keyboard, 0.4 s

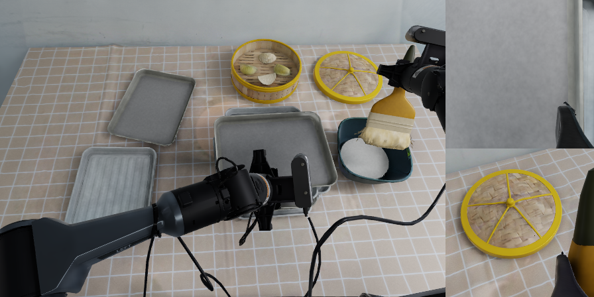R 407 491 479, 24 63 74, 95 0 -31, 31. L 102 568 236, 38 84 38, 6 38 -92, 24. Camera 727, 0 86 50, 100 0 0

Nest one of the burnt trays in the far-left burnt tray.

R> x31 L> f2 w1
